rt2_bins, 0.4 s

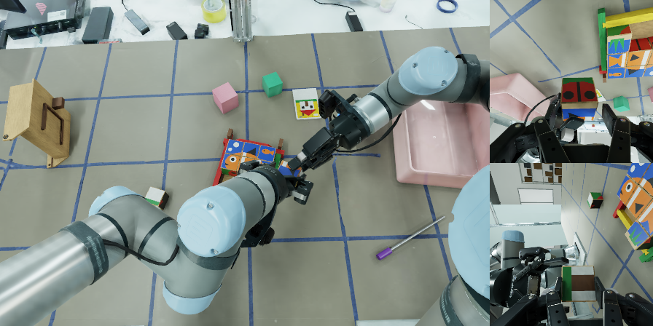R 433 -110 196, -50 83 -23, 9 -22 -97, 45. L 415 -90 213, 51 -41 -76, 49 86 -14, 65. Camera 177 -20 801, 41 3 -91, -2 -100 -4

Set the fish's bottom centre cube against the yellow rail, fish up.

0 128 128 128 128 128 128 238 128 128 129 128 128 128 66
